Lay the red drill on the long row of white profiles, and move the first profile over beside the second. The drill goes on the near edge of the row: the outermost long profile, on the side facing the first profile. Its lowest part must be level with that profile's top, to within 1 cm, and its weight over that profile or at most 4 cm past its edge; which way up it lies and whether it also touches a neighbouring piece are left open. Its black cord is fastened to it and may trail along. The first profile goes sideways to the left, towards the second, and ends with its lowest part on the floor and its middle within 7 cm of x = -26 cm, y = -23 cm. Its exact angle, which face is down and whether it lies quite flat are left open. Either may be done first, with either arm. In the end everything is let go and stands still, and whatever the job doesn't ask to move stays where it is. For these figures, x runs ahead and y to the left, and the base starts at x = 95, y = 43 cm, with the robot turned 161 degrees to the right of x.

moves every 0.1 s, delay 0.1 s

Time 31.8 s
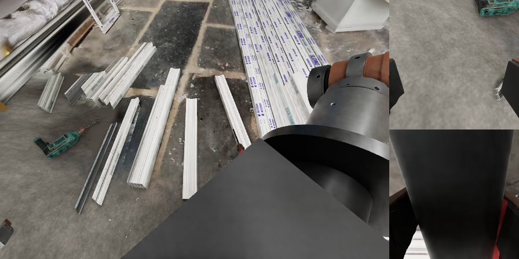C555 R566740322498600501482499598047e631623312 L319691273452567556577501564072e401645169 E460556

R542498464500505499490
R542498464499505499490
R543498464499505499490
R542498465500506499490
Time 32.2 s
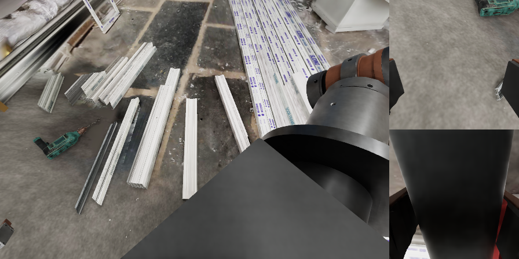C555 R581739308497600501489499599047e640614301 L319691273452567556577501564072e401645169 E460556

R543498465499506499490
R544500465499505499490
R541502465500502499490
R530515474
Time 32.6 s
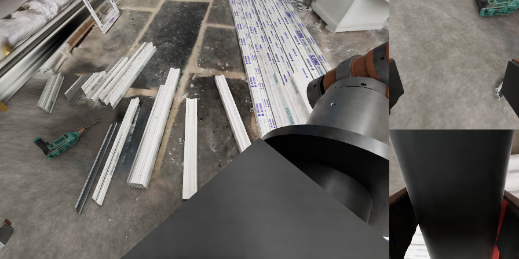C555 R600740296499600502496498600047e645606294 L319691273452567556577501564072e401645169 E460556

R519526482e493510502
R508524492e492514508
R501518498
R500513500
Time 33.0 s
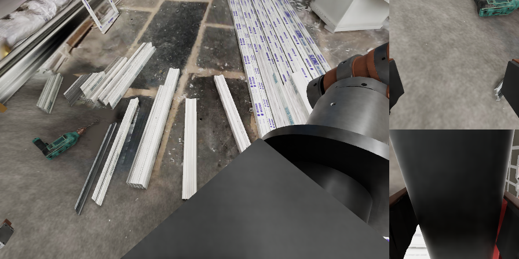C555 R604749291499600501497499600047e643608292 L319691273452567556577501564072e401645169 E460556

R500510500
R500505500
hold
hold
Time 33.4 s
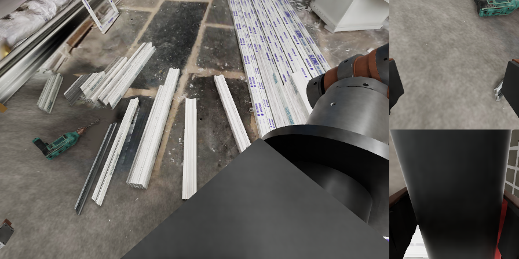C555 R604751291500600501496499600048e641610292 L319691273452567556577501564072e401645169 E460556

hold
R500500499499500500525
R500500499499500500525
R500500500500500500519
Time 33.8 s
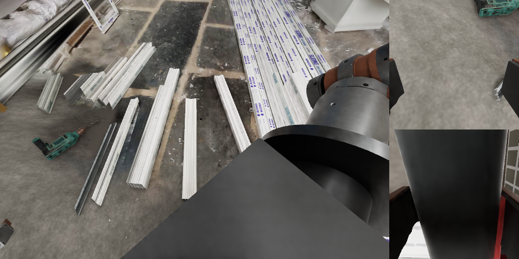C555 R604751291499600501497499600072e641610293 L319691273452567556577501564072e401645169 E460556

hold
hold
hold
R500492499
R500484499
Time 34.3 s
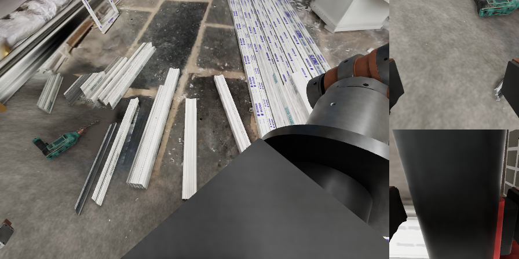C555 R603750291499600501497499600072e642608293 L319691273452567556577501564072e401645169 E460556

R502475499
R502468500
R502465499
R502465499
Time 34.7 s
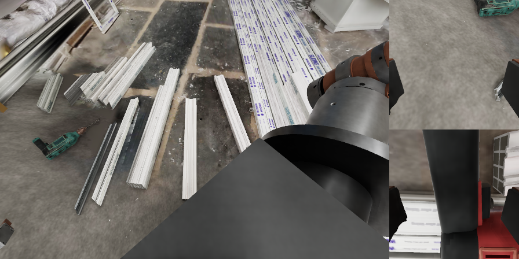C555 R603738291499600501497499600072e647601292 L319691273452567556577501564072e401645169 E460556

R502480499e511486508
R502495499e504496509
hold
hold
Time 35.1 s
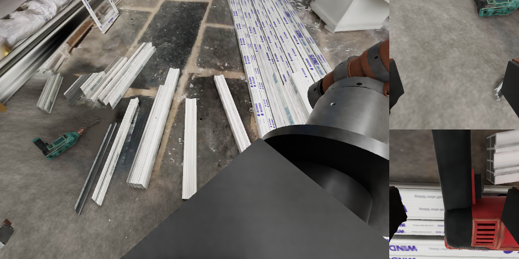C555 R604733291500600501498499600072e651597295 L319691273452567556577501564072e401645169 E460556

hold
R499497520500499501500
R496495540501498503500
R495494555502497503500
R495492561502498503500
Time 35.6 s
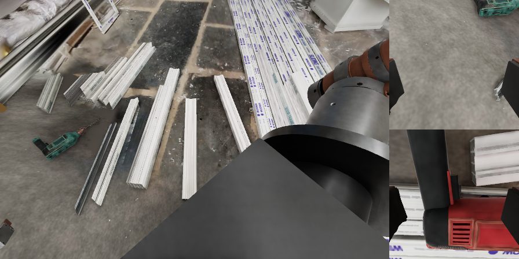C555 R603731304497600501495499600072e652596308 L319691273452567556577501564072e401645169 E460556

R495492564502498503500e503493572
R496492563502497503500e498490574
R495492564502496503500
R495492563501497503500
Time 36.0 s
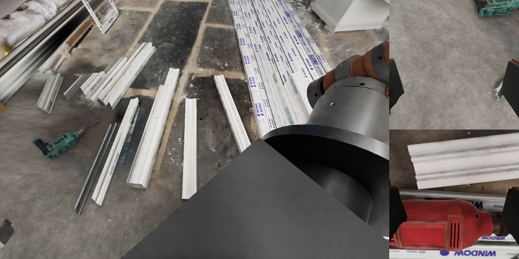C555 R600727330491600503492496600072e652592336 L319691273452567556577501564072e401645169 E460556

R495492563501497503500
R495492564502497503500
R496492564502498503500
R496492563502498503500
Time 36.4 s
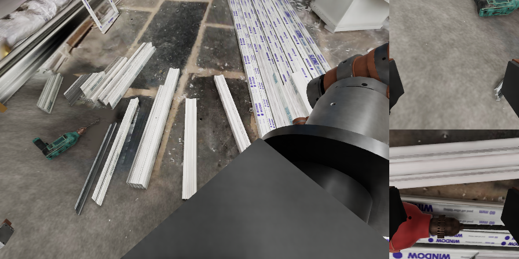C555 R598724356486599504491494599072e645584360 L319691273452567556577501564072e401645169 E460556

R495492564502497502500
R495492564502497502500
R493492558502498502500
R494494541502500502500
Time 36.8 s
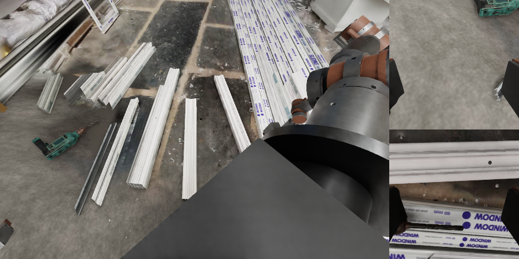C555 R596721380483598506486492599072e634577377 L319691273452567556577501564072e401645169 E460556

R495496532502501501500
R498496530500499502500
R497494544500499504500e520510480
R500492557500499504500e517514481
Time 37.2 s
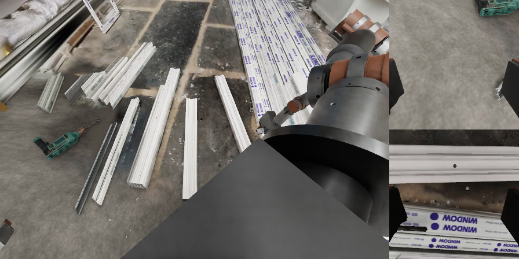C555 R593719396480598507484490598072e633577379 L319691273452567556577501564072e401645169 E460556

R497491564501500504500
R495492563502500504500
R493492563502499504500
R492492563502499504500
